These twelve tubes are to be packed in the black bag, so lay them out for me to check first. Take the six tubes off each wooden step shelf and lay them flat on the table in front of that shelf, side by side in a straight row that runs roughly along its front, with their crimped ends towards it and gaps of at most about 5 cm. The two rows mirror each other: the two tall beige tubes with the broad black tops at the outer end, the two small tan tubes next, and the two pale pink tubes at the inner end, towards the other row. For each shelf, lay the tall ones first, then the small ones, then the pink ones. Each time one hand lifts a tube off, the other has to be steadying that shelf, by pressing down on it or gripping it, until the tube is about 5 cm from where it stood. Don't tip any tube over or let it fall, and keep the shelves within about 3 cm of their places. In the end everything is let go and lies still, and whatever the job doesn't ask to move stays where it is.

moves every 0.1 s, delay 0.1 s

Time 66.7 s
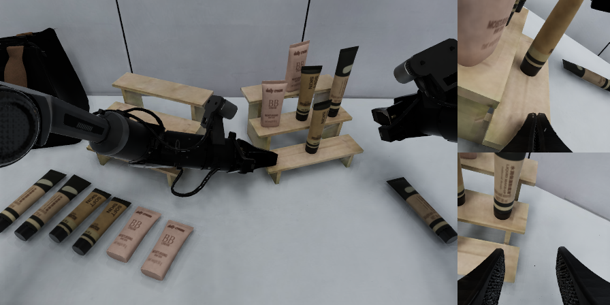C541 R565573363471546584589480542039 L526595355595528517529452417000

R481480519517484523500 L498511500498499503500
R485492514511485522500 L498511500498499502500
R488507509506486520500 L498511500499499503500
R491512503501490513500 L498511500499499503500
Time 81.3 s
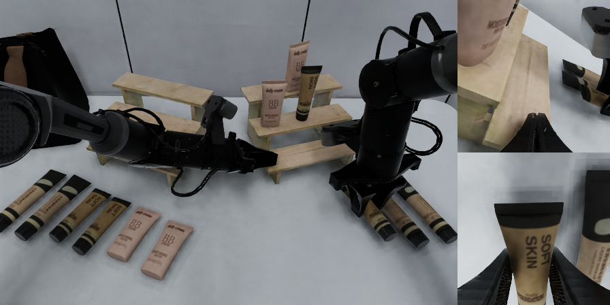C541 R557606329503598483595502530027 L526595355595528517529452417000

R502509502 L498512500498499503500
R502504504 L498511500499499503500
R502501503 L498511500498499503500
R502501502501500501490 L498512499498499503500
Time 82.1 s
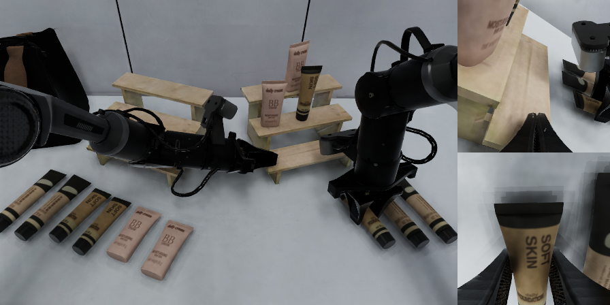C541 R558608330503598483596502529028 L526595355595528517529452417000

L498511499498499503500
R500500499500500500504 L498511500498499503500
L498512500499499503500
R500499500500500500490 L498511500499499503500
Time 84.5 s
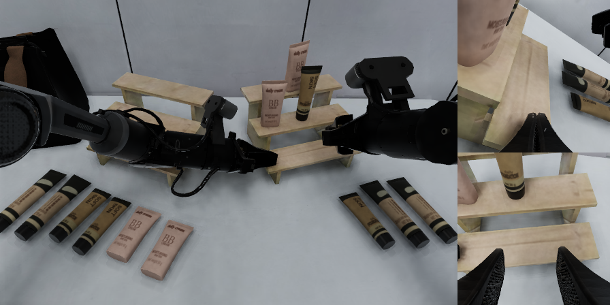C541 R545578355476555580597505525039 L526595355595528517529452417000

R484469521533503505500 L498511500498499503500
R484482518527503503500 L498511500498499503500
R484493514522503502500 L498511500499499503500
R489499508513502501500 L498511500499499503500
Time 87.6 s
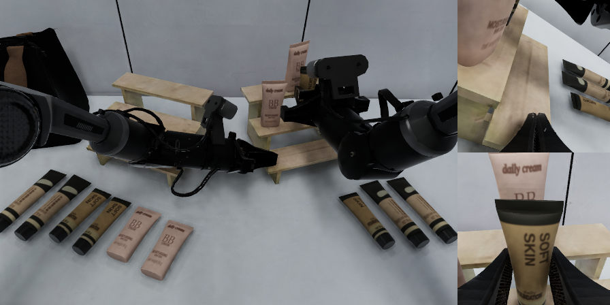C541 R535574379477515596597500523027 L526595355595528517529452417000

R502502500499500500474 L498511499498499503500
R501502500499500500474 L498511499498499503500
R502492493495499499490 L498512500498499503500
R503483486492498499490 L498512500498499503500
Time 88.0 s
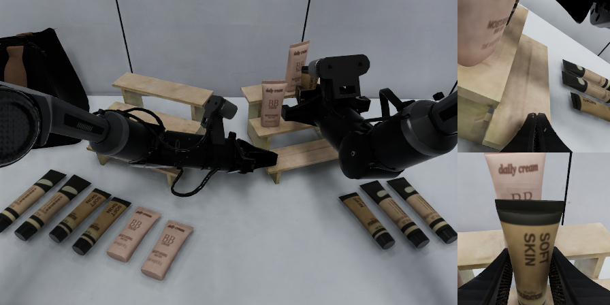C541 R535574379477516596597501523027 L526595355595528517529452417000

R505493475483497497490 L498511500499499503500
R505503469478495497490 L498511500499499503500
R505515465473495496490 L498511499498499503500
R505520464471495496490 L498512500498499503500
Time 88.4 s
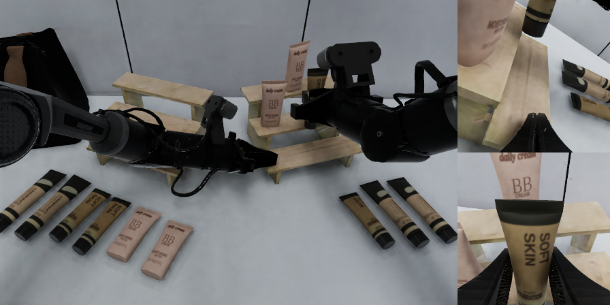C541 R537574371475536590597504526027 L526595355595528517529452417000

R504519465471495496490 L498512500498499503500
R504517466472495496490 L498511500498499503500
R504515468472495495490 L498511500499499503500
R504513470473495495490 L498511500499499503500
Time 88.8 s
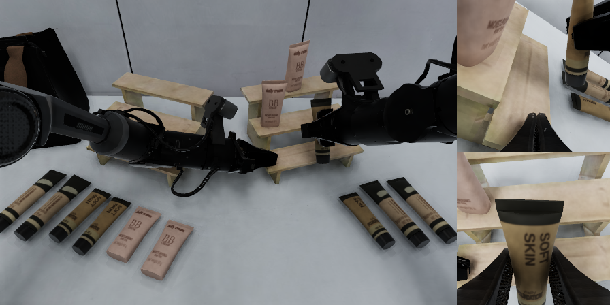C541 R539583358473567569596509528027 L526595355595528517529452417000

R504513471473496495490 L498511500499499503500
R504514471473495494490 L498511499498499503500
R504515471473496493490 L498511500498499503500
R504519471471496492490 L498511500498499503500
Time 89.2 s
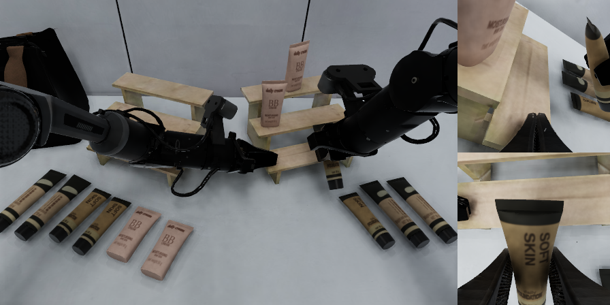C541 R541589347475587542595512530027 L526595355595528517529452417000

R505522470470496492490 L498511499499499503500
R505522470470496491490 L498511500499499503500
R507524464468496490490 L498511500498499503500
R509527457466496489490 L498511499498499503500
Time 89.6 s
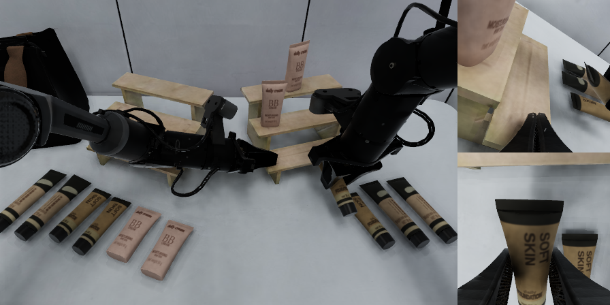C541 R544596337483598509595514529027 L526595355595528517529452417000

R506530466474497492490 L498511500498499503500
R503532478483498494490 L498511500499499503500
R500525491493499497504 L498511500499499503500
R497518498 L498511500499499503500
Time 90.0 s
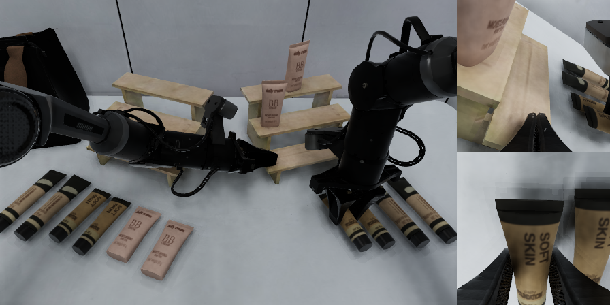C541 R547606325492597479595513527027 L526595355595528517529452417000

R496509502 L498511499498499503500
R496505502 L498511499498499503500
R496503501 L498512500498499503500
R496502501 L498512500498499503500
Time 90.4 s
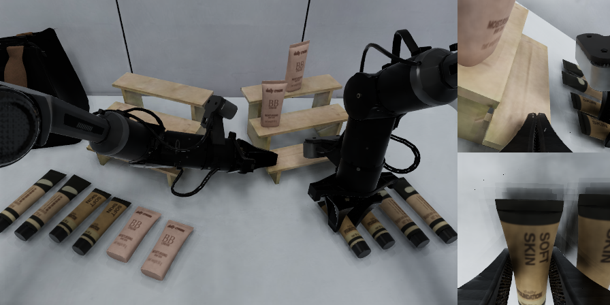C541 R547608325492597479595513527027 L526595355595528517529452417000

R496502500 L498511500498499502500
R496502500 L498511500499499503500
R497502500 L498511499499499503500
R497502500 L498512499498499503500
R497502500 L498511500498499503500
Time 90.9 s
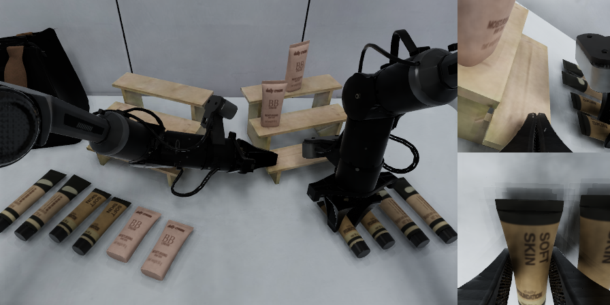C541 R547608325493598479595513527027 L526595355595528517529452417000

R498502500 L498511500499499503500
R498502500 L498511499498499503500
R498502500 L498511499498499503500
R499501500500500501514 L498512500498499503500
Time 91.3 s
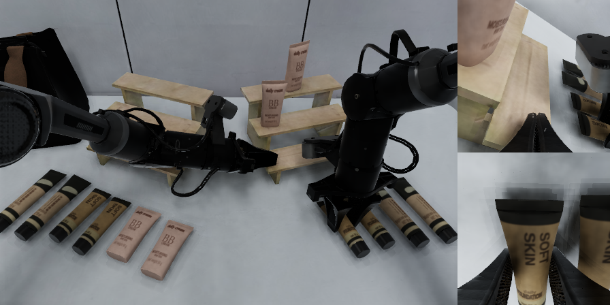C541 R547608325493598479595512527027 L526595355595528517529452417000

R500500500500500500509 L498511499498499503500
R502487501 L498511500498499503500
R504474501 L498512500499499503500
R510471521512504502500 L498511499499499503500
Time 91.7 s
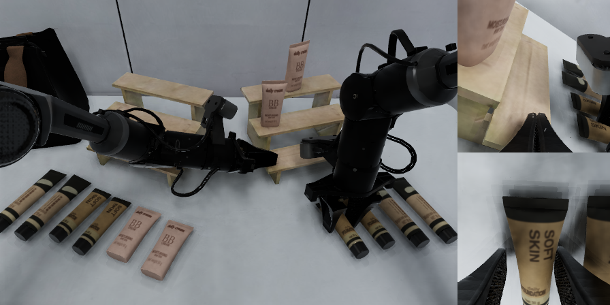C541 R546607325493598480595513527036 L526595355595528517529452417000

R516470541524507504500 L498511500499499503500
R519474549531508504500 L498512500498499503500
R520479548533507504500 L498512499498499503500
R511478538533504504500 L498511500498499503500
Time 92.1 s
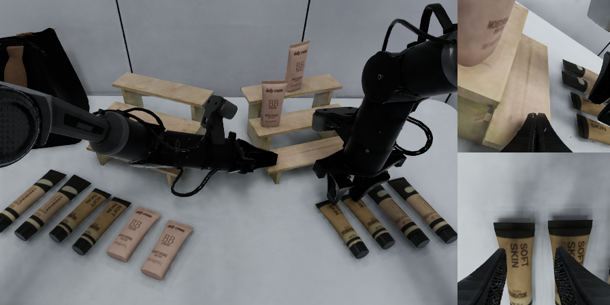C541 R548601337488599504596510526036 L526595355595528517529452417000

R502475532533501504500 L498511500499499503500
R494471527534498505500 L498511500498499503500
R489468525534497505500 L498512499498499503500
R484466521534495506506 L498511500498499502500
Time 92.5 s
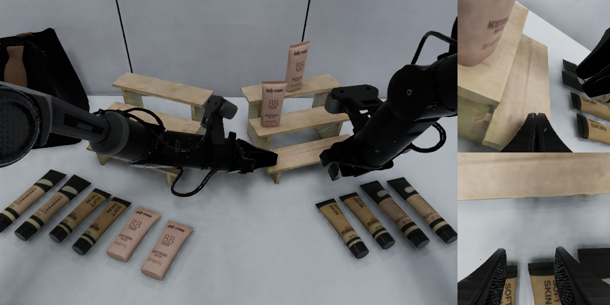C541 R549596347484591539596505528036 L526595355595528517529452417000

R481465519533494508506 L498511500499499503500
R478463518533494509506 L498511500498499503500
R477462517533493510500 L498512499498499503500
R476461515532492511505 L498511500498499503500
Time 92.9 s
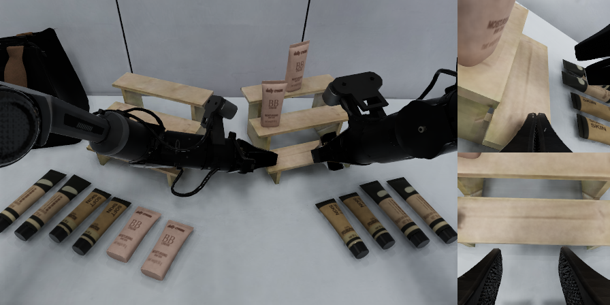C541 R542588353474570566593501536044 L526595355595528517529452417000

R475461514532492513500 L498511500499499503500
R475461513531492514500 L498511500498499502500
R475464512530492514500 L498511499498499503500
R477478510524493513505 L498511500498499503500
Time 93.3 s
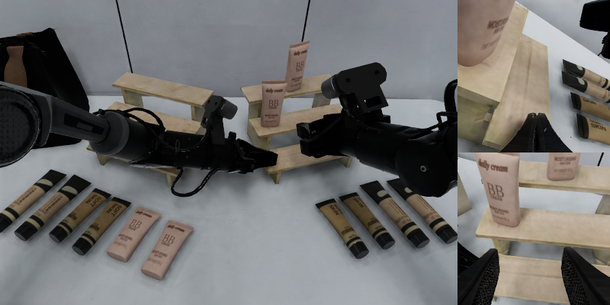C541 R533577357459539583590500544048 L526595355595528517529452417000

R479489508519493511505 L498511500498499503500
R487496505511495507500 L498511500499499503500
R494496503505498504500 L498512500499499503500
R498495503 L498511500499499503500
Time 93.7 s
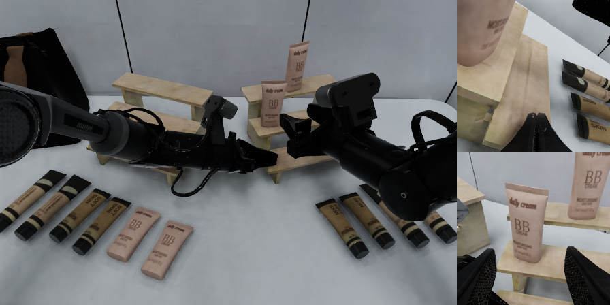C541 R527574359450518585586500550052 L526595355595528517529452417000

R500496503 L498511499498499503500
R501496503 L498512500498499503500
R501496503 L498511500498499503500
R501496503 L498511500498499503500
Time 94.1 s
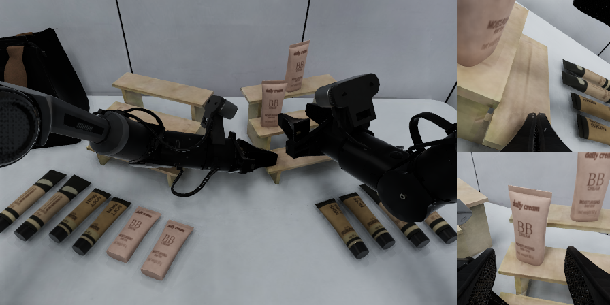C541 R527574359450517585586501551052 L526595355595528517529452417000

R501497503 L498511500499499503500
R501498502 L498511500499499503500
R501499501 L498511499499499503500
L498511500498499503500
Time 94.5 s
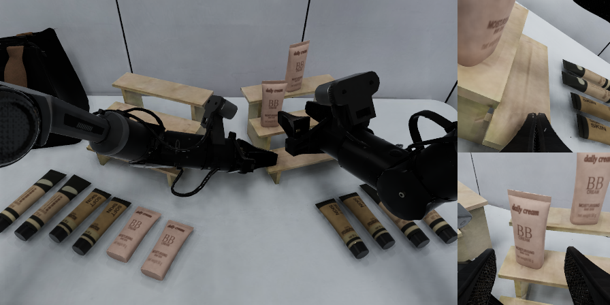C541 R526573360450516585586501551052 L526595355595528517529452417000

L498512500498499503500
R490489516503506501500 L498512499498499503500
R480478531507512503500 L498511500499499503500
R481492533503510501500 L498511500499499503500
R486514527498506498500 L498511499498499503500
R492527517494502496500 L498511500498499503500
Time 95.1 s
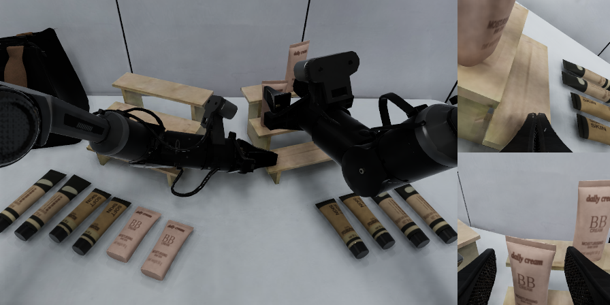C541 R521567369457509590590501543052 L526595355595528517529452417000

R496528511493501496500 L498512500498499503500
R498518507495501497500 L498511499498499503500
R498510506498501498500 L498511500499499503500
R499506504 L498512499499499503500
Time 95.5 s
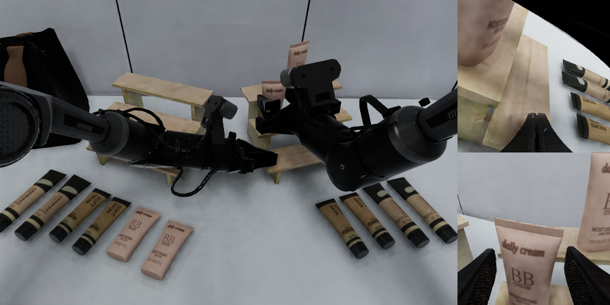C541 R520574373459515590591501542052 L526595355595528517529452417000

R499505501 L498511499498499503500
R499504500 L498512499498499503500
R499504499 L498512499498499503500
R499504499 L498511500498499503500
R499504499499500499460 L498511500498499503500
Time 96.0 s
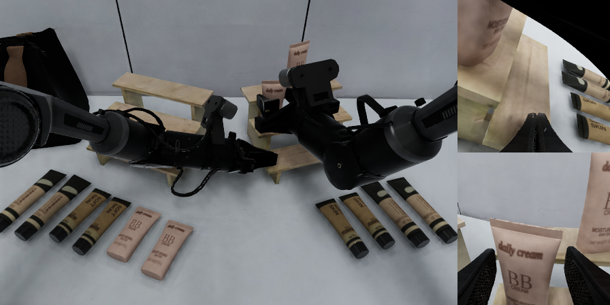C541 R520574374459515590591500541052 L526595355595528517529452417000

R499503499499499499460 L498511499499499503500
R499502499499499499462 L498511500499499503500
R500502499499500499463 L498511500498499503500
R500502500499500500463 L498511499498499503500
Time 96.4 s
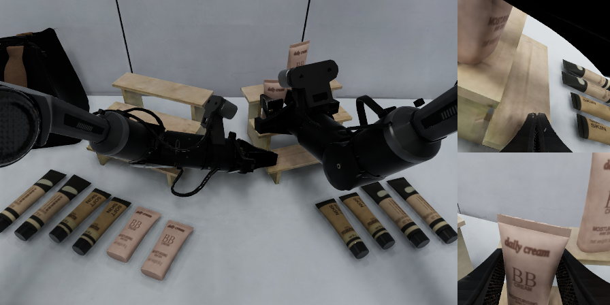C541 R519575374459515590591500541038 L526595355595528517529452417000

R502490493496500499490 L498511500498499503500
R504478487493499498490 L498512499499499503500
R508480474484499496490 L498511500499499503500
R509482465478499495490 L498511499498499503500
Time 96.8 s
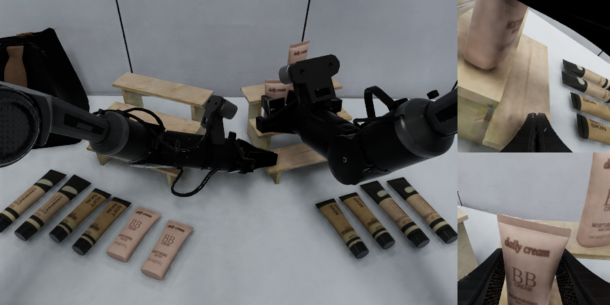C541 R520573371459523588591500542038 L526595355595528517529452417000

R510488461473499495490 L498511500498499503500
R509492460471499495490 L498511500498499503500
R510499461471500494490 L498511500499499503500
R509503464471500494490 L498511500499499503500
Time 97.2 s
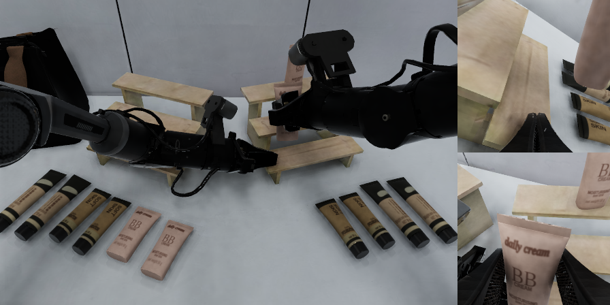C541 R524571358461552576591507542038 L526595355595528517529452417000

R507509467472499493490 L498512499499499503500
R507514469472500493490 L498512499498499503500
R507520471472500493490 L498511500498499503500
R507523473472500492490 L498511500498499503500
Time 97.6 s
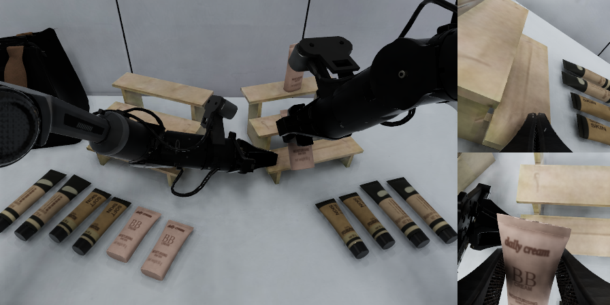C541 R526577346467578553591512540038 L526595355595528517529452417000

R507529475471501491490 L498511500498499502500
R507533476470501491490 L498512499499499503500
R507534477470501491490 L498511499499499503500
R507534477470501490490 L498511500498499503500
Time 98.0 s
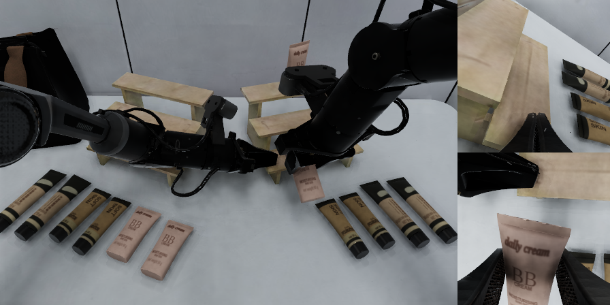C541 R528587337476594523592515536038 L526595355595528517529452417000

R510536471469501489490 L498512500498499503500
R514538465467501488490 L498511500498499503500
R512537472475501491490 L498511500499499503500
R509535482484502495490 L498511500499499503500
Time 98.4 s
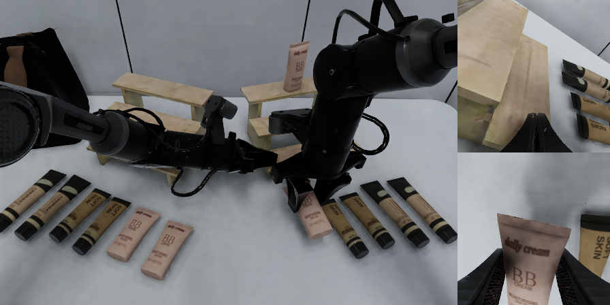C541 R532601325490598484594515532038 L526595355595528517529452417000

R505525493493502498504 L498511500499499503500
R502517500498502500500 L498512499498499503500
R501508502 L498511499498499503500
R501504503 L498511500498499503500
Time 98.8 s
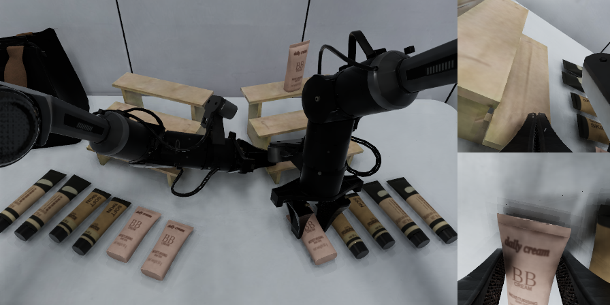C541 R533607322492597478594515530038 L526595355595528517529452417000

R502502502 L498512500498499503500
R502501501 L498511500499499503500
R502501501 L498511500499499503500
R502501501 L498511499498499503500
R502501501 L498511500498499503500
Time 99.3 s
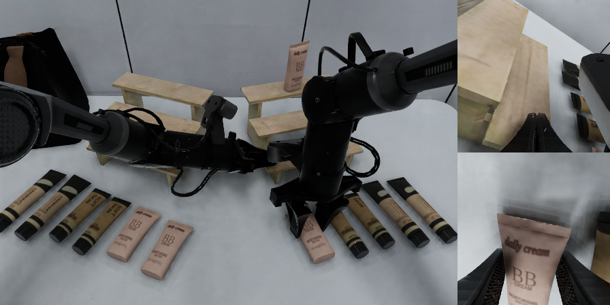C541 R532608323491597479594515530038 L526595355595528517529452417000

R502501500 L498512500498499503500
R502501500 L498511500499499503500
R502501500 L498511500499499503500
R502501500 L498511499498499503500
R502501500 L498511500498499503500
L498512500498499503500
L498512499498499503500
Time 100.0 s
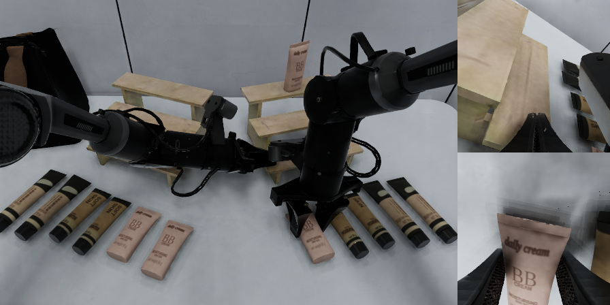C541 R532608323490597479594516529038 L526595355595528517529452417000

R501500500500500500514 L498511500499499503500
R501499501500500500509 L498511499499499503500
R501487501 L498512499498499503500
R501474500 L498512500498499503500
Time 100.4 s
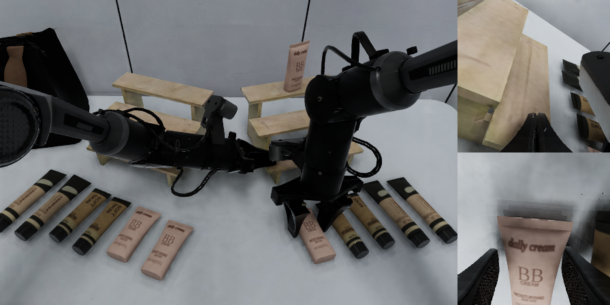C541 R533607323490597479594516529048 L526595355595528517529452417000

R498466514513499501500 L498511500498499503500
R495460529525499503500 L498511499498499503500
R495462536532499505500 L498511500499499503500
R496467537535499506500 L498511500499499503500
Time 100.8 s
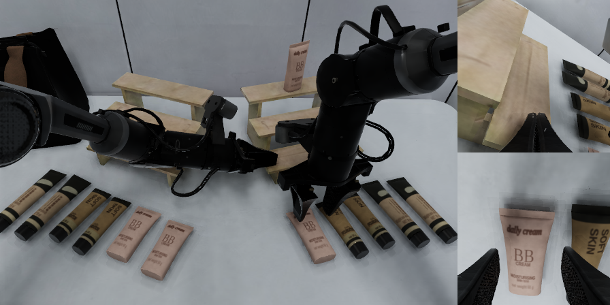C541 R534599328489599493594513531047 L526595355595528517529452417000

R496468534534499506500 L498512500498499503500
R496468534534498506500 L498511499498499503500
R496465536534498507500 L498511500498499503500
R496463536534497508500 L498512500499499503500
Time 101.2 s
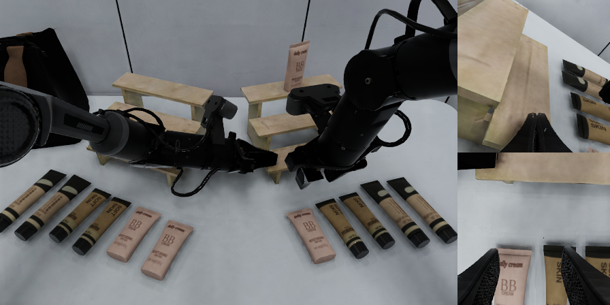C541 R535591340483593532593505536047 L526595355595528517529452417000

R496461537534497510500 L498511500499499503500
R497460538534497511500 L498511499498499503500
R499458539534497512500 L498511499498499503500
R499456539534496513500 L498511500498499503500
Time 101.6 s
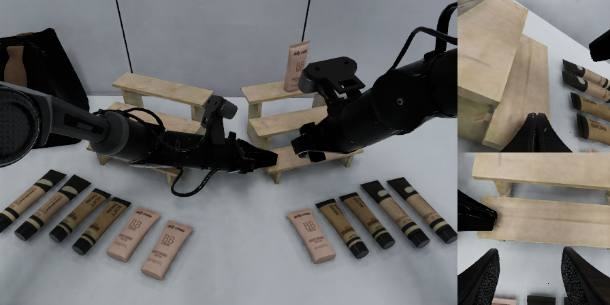C541 R535582352473574561592501540047 L526595355595528517529452417000

R499454539534495514505 L498511499498499503500
R498452538533494515505 L498511500499499503500
R498452538532493515500 L498512500499499503500
R499454538532492516500 L498512499498499503500
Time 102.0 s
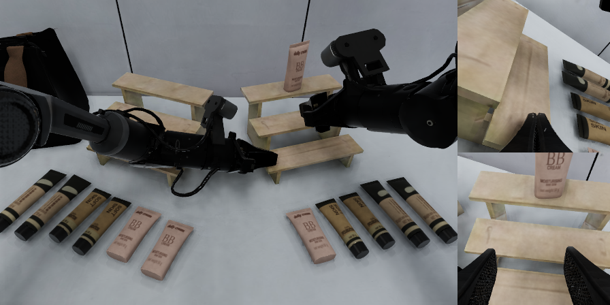C541 R536571364462547580590499544051 L526595355595528517529452417000

R502470534525492514500 L498511499498499503500
R504484529519493511500 L498512500498499503500
R502491518511495507500 L498511500498499503500
R498492510506497504500 L498511500498499503500
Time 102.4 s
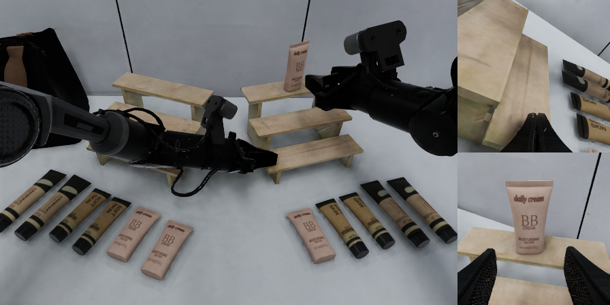C541 R539565374452521585587499549051 L526595355595528517529452417000

R495490505504498502500 L498511500499499503500
R494489504503498502500 L498511500499499503500
R494490504503498501500 L498512499499499503500
R494491504502498501500 L498512499498499503500
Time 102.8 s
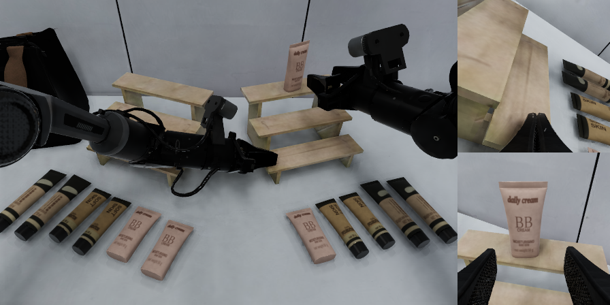C541 R539565375451519585586499550051 L526595355595528517529452417000

R495493503 L498511500498499503500
R497496501 L498511500499499503500
L498511499498499503500
L498511499498499503500
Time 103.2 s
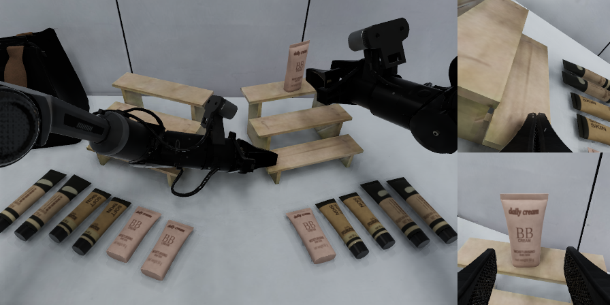C541 R539563376450517585586499551051 L526595355595528517529452417000

L498511500499499503500
R490493515504500501500 L498511500499499502500
R482486531507500502500 L498511499498499503500
R478498532504500501500 L498511499499499503500
R479513526499501500500 L498512500498499503500
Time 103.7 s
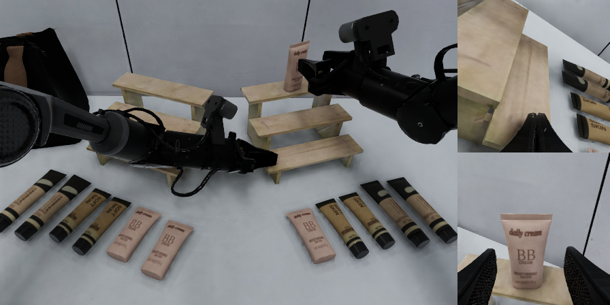C541 R534559384448510585585498552051 L526595355595528517529452417000

R486523516495501499500 L498512499498499503500
R491525511494501498500 L498511500498499503500
R496517508496501499500 L498511500499499503500
R498509507 L498512500498499503500
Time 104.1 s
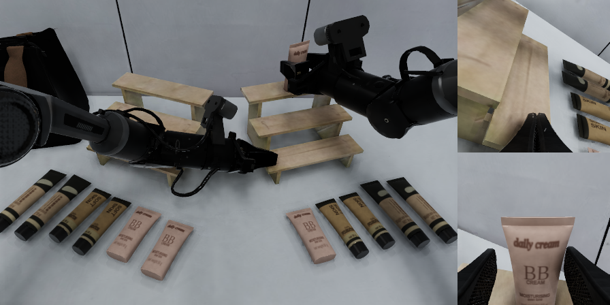C541 R529566388448514584585499552051 L526595355595528517529452417000

R499504504 L498511500498499503500
R500502502 L498511500498499502500
R501502501 L498511499499499503500
R501503501 L498511499499499503500
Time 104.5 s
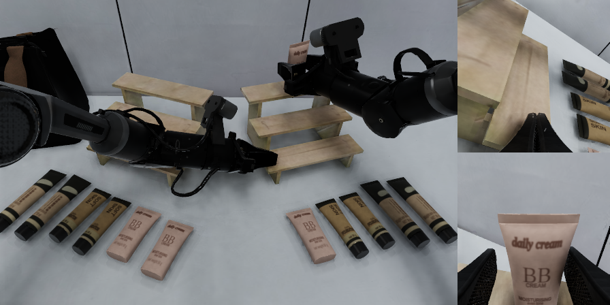C541 R529566389448514584585499552051 L526595355595528517529452417000

R501503500 L498511500498499503500
R501503500499501500460 L498511500498499503500
R501502500499501500460 L498511500498499503500
R500502500499501500462 L498512499499499503500
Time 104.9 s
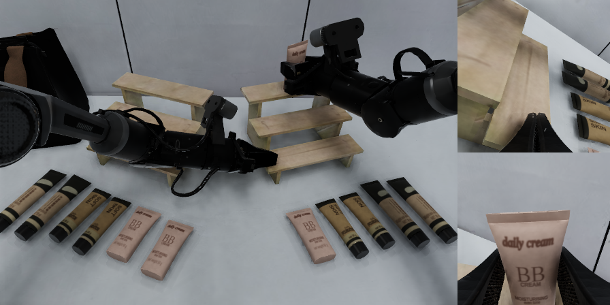C541 R529567389449515585586500552039 L526595355595528517529452417000

R500502500499500499462 L498511500499499503500
R500501499500500499462 L498511500498499503500
R503491493497501498490 L498511499498499503500
R505481487495502497490 L498511500498499502500
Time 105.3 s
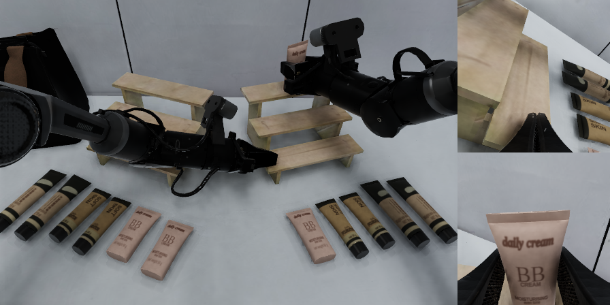C541 R529567389450515585586500551039 L526595355595528517529452417000

R509489477486506495490 L498511500499499503500
R511496470481510494490 L498511499498499503500
R511506464477511493490 L498512500498499503500
R512512462475512493490 L498511500498499503500
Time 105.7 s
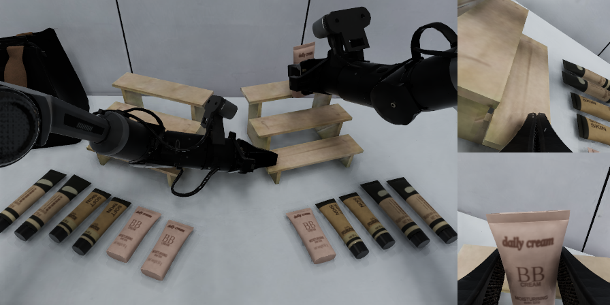C541 R532567382458534584590503544039 L526595355595528517529452417000

R511514461474511493490 L498511500499499503500
R509514461474510493490 L498511500499499503500
R502515459474508494490 L498493497499500501500
R498516458474507494490 L499473495500501500500
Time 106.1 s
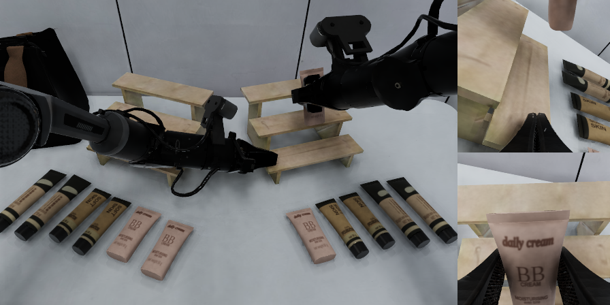C541 R536574368473563573595505531039 L526595355595528517529452417000

R490517457474505495490 L488468479499500500500
R486517456474504495490 L480463464500500500500
R480518455474501495490 L469459460504494504514
R477520455473499494490 L461457465508487508509
